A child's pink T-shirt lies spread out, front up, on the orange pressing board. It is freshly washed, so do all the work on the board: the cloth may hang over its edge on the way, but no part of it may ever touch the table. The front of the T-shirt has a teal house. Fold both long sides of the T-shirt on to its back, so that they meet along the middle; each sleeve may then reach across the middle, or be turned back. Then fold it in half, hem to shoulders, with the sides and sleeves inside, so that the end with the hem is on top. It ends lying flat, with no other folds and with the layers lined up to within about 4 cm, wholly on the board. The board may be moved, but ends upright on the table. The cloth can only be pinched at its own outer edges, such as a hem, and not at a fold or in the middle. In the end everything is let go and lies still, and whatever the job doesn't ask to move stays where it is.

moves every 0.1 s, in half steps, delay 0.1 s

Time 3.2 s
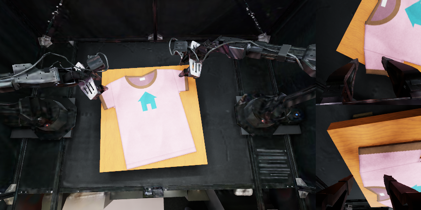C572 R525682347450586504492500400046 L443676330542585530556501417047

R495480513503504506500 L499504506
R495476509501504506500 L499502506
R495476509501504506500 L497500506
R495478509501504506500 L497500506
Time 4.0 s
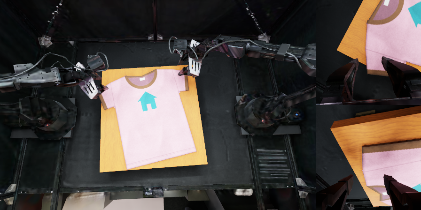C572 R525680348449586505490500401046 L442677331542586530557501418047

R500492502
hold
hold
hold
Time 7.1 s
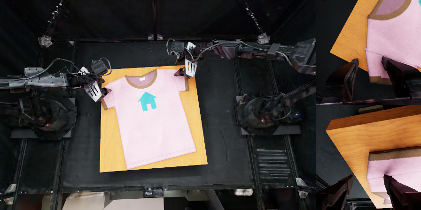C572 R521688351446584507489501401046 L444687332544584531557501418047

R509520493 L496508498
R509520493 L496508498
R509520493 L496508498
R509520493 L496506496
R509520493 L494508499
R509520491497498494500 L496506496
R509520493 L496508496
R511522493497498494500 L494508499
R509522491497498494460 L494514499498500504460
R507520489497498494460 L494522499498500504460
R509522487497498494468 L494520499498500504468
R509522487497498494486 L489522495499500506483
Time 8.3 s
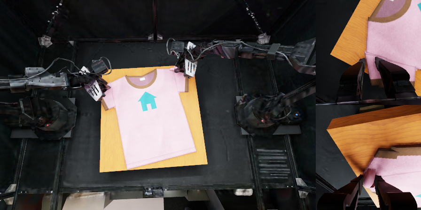C572 R521688351445583508489502401014 L444686333545583532558500418015

R509522487497498494487 L487522493497502508490
R509520487497498494487 L487522491497502508490
R509520487497496494490 L485522492497502508490
R509520487497496494490 L487520491497502508490
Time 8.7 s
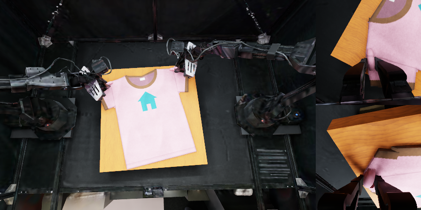C572 R521688351445583508488502401014 L445687333546583532558500418011

R508506485498498500490 L487504491500502504490
R508490485499496506490 L487488489504502500490
R510458477500492518490 L490458483511506489490
R507428473499490528490 L502428478518510476490
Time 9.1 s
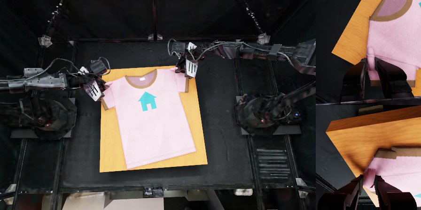C572 R522687350443582506491502400014 L443686332545583533558501418011

R502438484501496524490 L508438485514510478490
R501464494499502514490 L507466491507506489490
R502488496 L504486498
R500490498 L506490497
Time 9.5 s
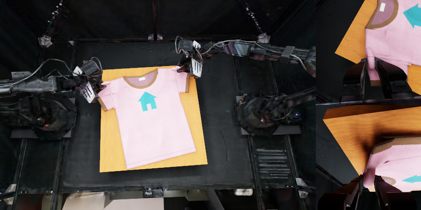C572 R523680347435576504494500400014 L442679330553577536555502416011

R500492500 L506490499
R500492500 L506490497
R500494500 L506490499
L506492499
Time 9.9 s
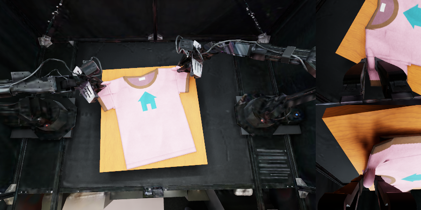C572 R523679347434575505493500400014 L442679330553576536555501417011

L504494500
L504494500
L504494500
L502496502
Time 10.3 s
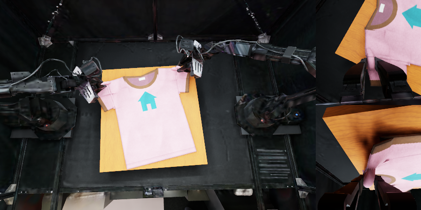C572 R523679347434575505493500400014 L443678329554576536555501416011

L502496502
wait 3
R501488494 L502488498502502498490
R503478488502500504490 L504476496504504498490
R509452473505500508490 L507454487508508497490
R514432458507500509490 L510434479512512495490
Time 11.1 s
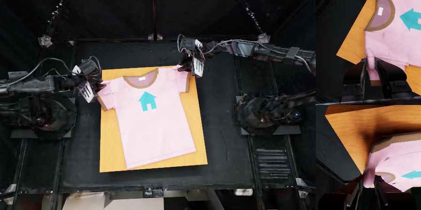C572 R524676347433574506492502400014 L443675329556575537554502416011

R516408440511498511490 L513410472515518494490
R519396430513498513490 L513392468517522492490
R520390425513496513490 L513384468517524492490
R520390427515494510490 L515384468515526494490
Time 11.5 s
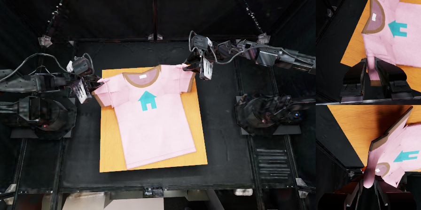C572 R527656336426566512490508401014 L446656324564567537542509410011

R519388434515494506490 L515384468515526494490
R515380436517494508490 L515382468513524495490
R511376451519494506490 L514380476516522496490
R506374463519494504490 L510378485516518498490
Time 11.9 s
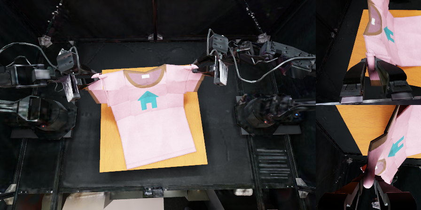C572 R531639326423562515492514401014 L448637320571562533529516406011

R503370488521496504490 L506378497516512500490
R498370502520496502490 L503380506516508502490
R495378525518498502490 L501386524514504502490
R490386539516500500490 L498394538512502503490
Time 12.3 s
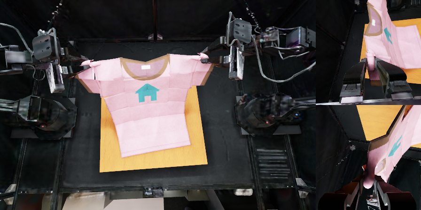C572 R533616324421558520494526404014 L449614319575558533521526406011

R487402568512502499490 L495406569510496501490
R485414588508502499490 L495418587506494501490
R483424604506504499490 L495428603504494500490
R482430613 L495432607
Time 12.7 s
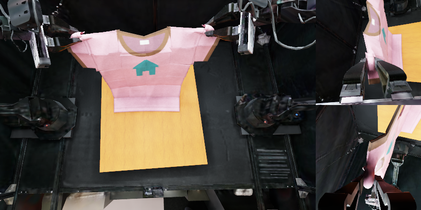C572 R532598335421556524495534406013 L448597331574555538520535408011

R482434613502502500490 L496436609500496500490
R482436615502502502490 L496436609
R485440600 L498442597500500498490
R485448590502500502490 L495448587
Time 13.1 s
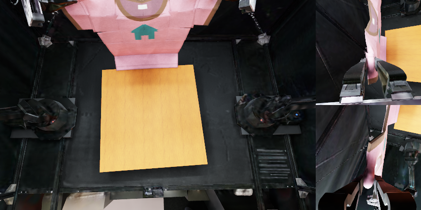C572 R530586355421555527493537407013 L447585350573555540521538410011

R487464564 L496462561
R489474547 L498474538500500498490
R491488525 L500484516
R491498513 L500492504
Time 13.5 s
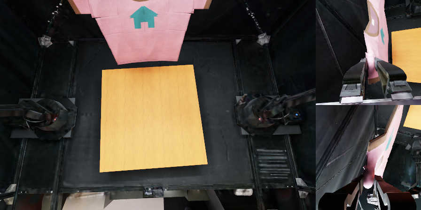C572 R529580365421554528493537407013 L447580361573555541522538410011

R493502507 L498496498
R494502505
R493504509
R493502507 L496496500
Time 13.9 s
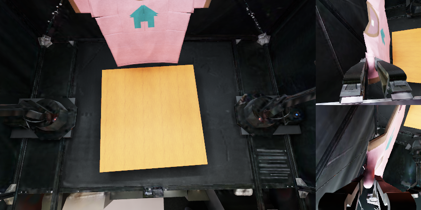C572 R529579366420554527494537407013 L447579361573555541522538410011

R494502505
hold
hold
hold
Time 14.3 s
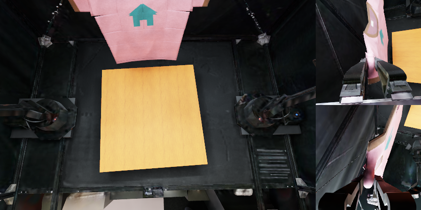C572 R528580366420554527494537407013 L447579361573555541522537410011

hold
hold
hold
hold
